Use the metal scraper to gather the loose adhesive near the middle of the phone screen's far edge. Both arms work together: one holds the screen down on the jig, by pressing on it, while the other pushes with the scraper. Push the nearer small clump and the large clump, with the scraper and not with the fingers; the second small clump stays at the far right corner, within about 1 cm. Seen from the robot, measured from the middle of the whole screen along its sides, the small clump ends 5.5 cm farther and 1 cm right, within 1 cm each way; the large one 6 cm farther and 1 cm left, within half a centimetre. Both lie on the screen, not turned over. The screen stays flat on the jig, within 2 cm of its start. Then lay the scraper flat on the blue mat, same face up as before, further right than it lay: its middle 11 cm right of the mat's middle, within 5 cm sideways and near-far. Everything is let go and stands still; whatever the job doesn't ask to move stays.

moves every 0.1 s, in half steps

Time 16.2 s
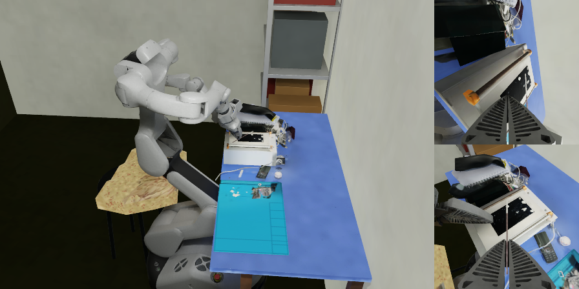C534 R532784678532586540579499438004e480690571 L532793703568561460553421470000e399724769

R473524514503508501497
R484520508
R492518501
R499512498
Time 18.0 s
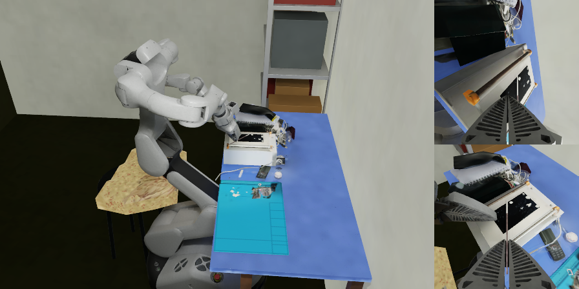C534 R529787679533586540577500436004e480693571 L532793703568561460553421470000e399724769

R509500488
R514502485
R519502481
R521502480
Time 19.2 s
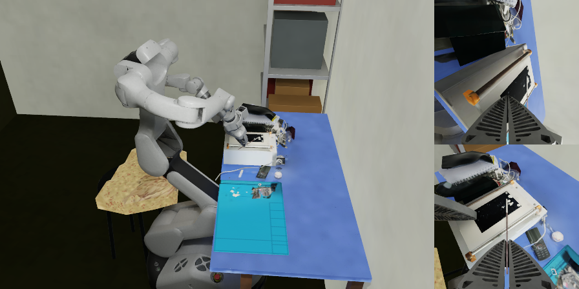C534 R540788671532586540577501436004e478692567 L532793703568561460553421470000e399724769

R512498487
R511498488
R507496491
R504496494
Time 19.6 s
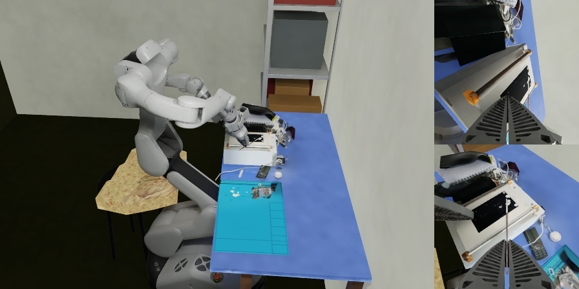C534 R541788669533586540577501436004e477691567 L532793703568561460553421470000e399724769

R504498494
R502498495
R502498495
hold
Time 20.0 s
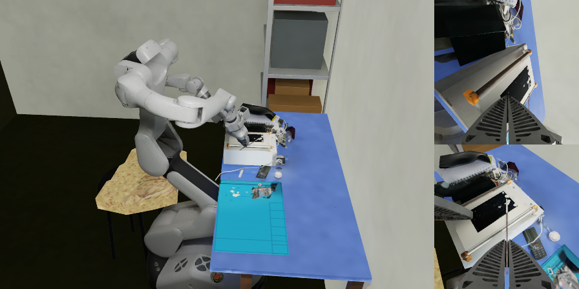C534 R541788669533586540577500436004e477691567 L532793703568561460553421470000e399724769

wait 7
R496494499
R491488499
R487480475
R487472451
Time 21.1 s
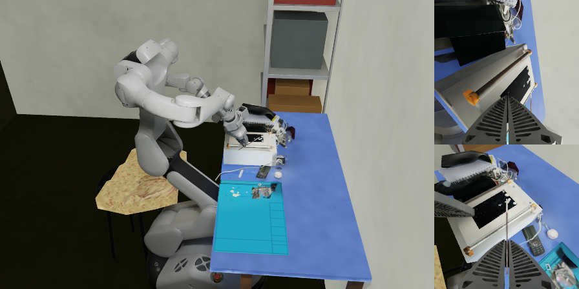C534 R539786666532586540577500437004e474689563 L532793703568561460553421470000e399725769

R492478416 L503498501
R494488387501500497497 L504494501
R494494375 L503484501
R494494373503500497497 L500476500
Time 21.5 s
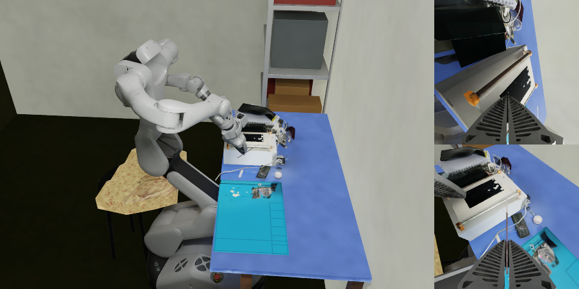C534 R537784644533585541578499438004e460687551 L531792704568562461554422470000e398724770

R496500372 L488452502
R496508372 L478434510
R497516378506502498497 L472432510
R498522380506500498497 L470436506
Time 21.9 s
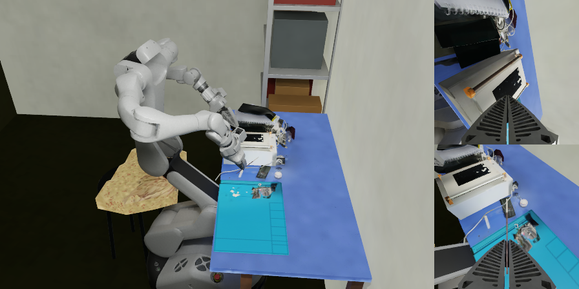C534 R536787619533584542579500439004e441689542 L528780707568562461554421470000e394716771

R498530380506502498497 L475450502
R501534383505502496497 L481464500
R497542382505500496497 L490480497
R493546384 L497490492
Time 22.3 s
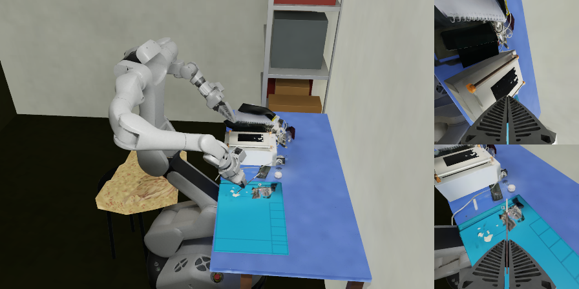C534 R535794595535582545580499440004e428693540 L525775708568562461554422470000e390710770

R493546384504500499497 L499494492
R493546384506498498497 L499494492
R491548384 L501494491e494508489
R489552383504500499497 L501492491e493508487
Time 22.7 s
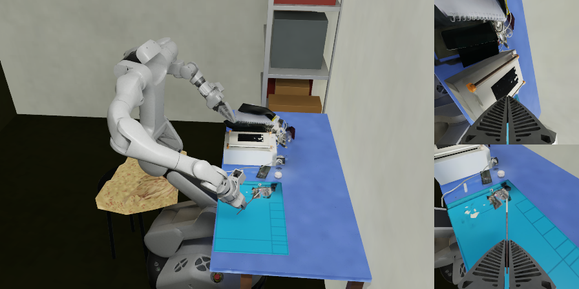C534 R535803571536581547580499441004e425697540 L525774708568562461554422470000e390710770

R489550391 L502494493
R489550396502496499497 L501496496
R495548425
R498552452
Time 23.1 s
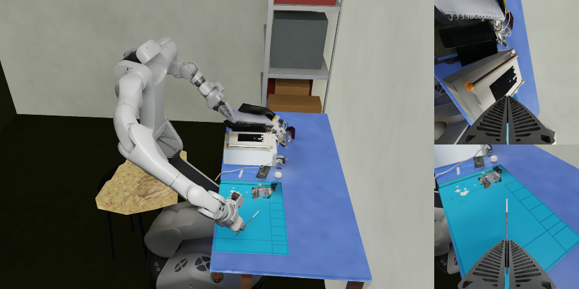C534 R533812552535580548581499442004e430703542 L525774707568561460554421470000e390711769

R498546484
R500540500
R503526508
R505516507
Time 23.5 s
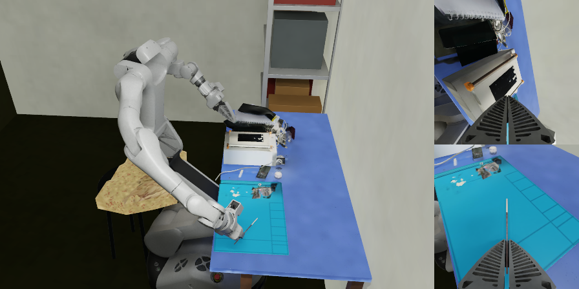C534 R532819550534580548582500442004e433708544 L525774707568561460554421470000e390711769

R506504506
R506498506
R508496506
R508498504
R506498504
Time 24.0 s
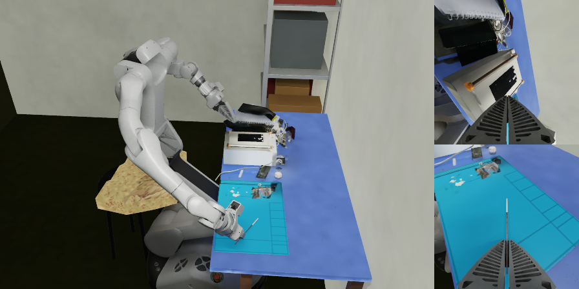C534 R533820550535580549581500442004e434708544 L525774707568561460554421470000e390711769

R501498504
R503498503
hold
hold
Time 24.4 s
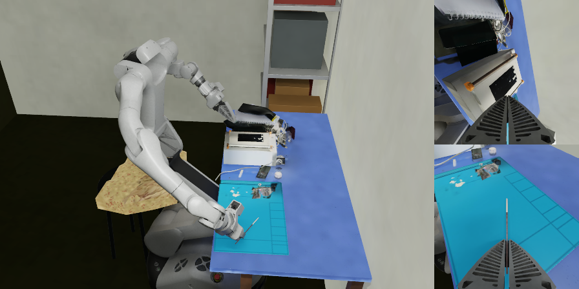C534 R533820551535580549581500442004e434708544 L525774707568561460554421470000e390711769

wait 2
R500500500502500499514
R500498500502500499513
R496486499500500500522
R497470497500500500514
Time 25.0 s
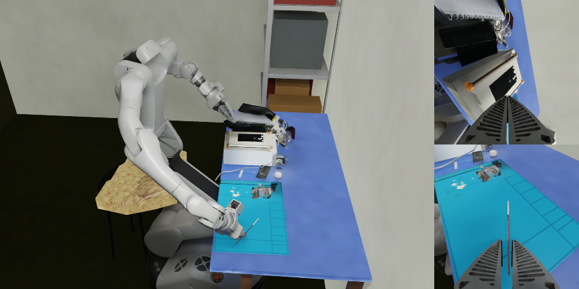C534 R533817551536579550581500442022e433708544 L525774707568561460554421470000e390711769

R491450482500500500523
R483438474498500501518
R484438472498500501522
R487440475500500500515
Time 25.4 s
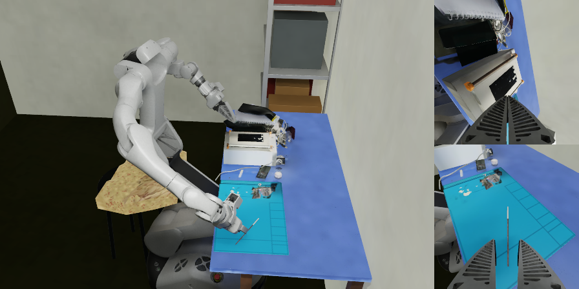C534 R531806548535579550582500442050e429702542 L525774707568561460554421470000e390711769

R489456481498500501513
R490468484497500499508
R492484490500500500505
R494498494
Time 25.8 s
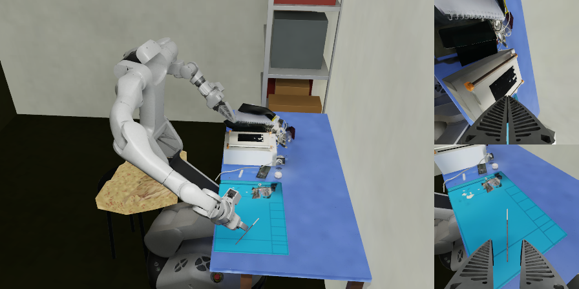C534 R530801546536579550582500442059e426700541 L525774707568561460554421470000e390711769

R497502497
hold
hold
hold
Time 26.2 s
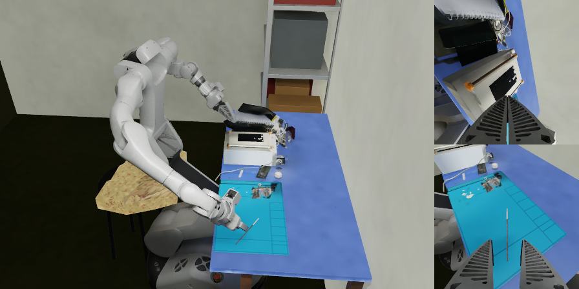C534 R530801546536579550581500442059e426700541 L525774707568561460554421470000e390711769

hold
hold
hold
hold
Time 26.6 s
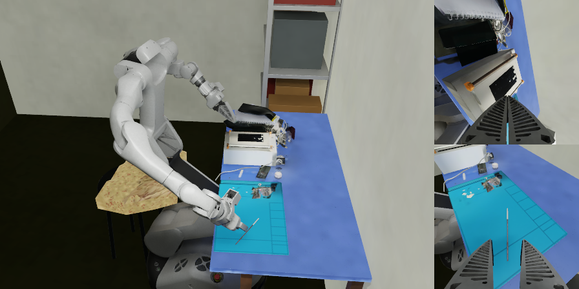C534 R530801546535579550582500442059e426700541 L525774707568561460554421470000e390711769

hold
hold
hold
hold
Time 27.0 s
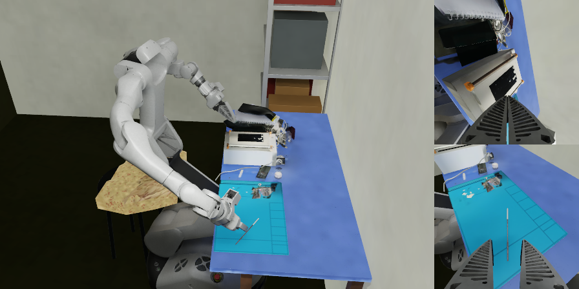C534 R529801546535579550582500442059e426700541 L525774707568561460554421470000e390711769

done
